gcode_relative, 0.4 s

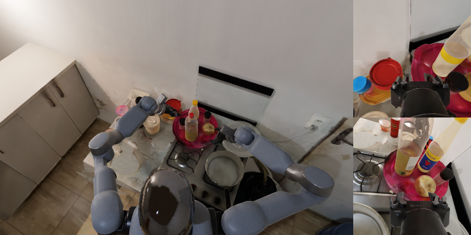R 547 -213 262, 47 42 -78, 86 -42 30, 73. L 728 0 245, 37 -56 -74, -79 -62 7, 43. Camera -125 -38 1422, 57 3 -82, 3 -100 -2

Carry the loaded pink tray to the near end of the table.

T1 G91 G1 X-11.5 Y-5.3 Z-7.7 A-3.5 B-6.7 C25.1 S57.4
T2 G91 G1 X0.0 Y0.0 Z0.0 A0.0 B0.0 C0.0 S42.4
